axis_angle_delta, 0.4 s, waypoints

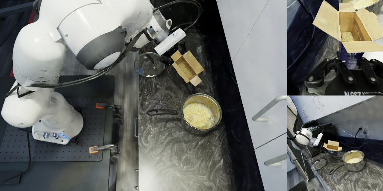R 528 260 125, 58 -32 -75, -79 -44 -43, 40. Camera 334 -343 938, 1 47 -88, 100 -3 0

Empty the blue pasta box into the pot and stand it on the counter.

position: 2.0 -4.6 5.1; rotation: 0.69 -0.71 0.14 28.1; gripper: 0.1
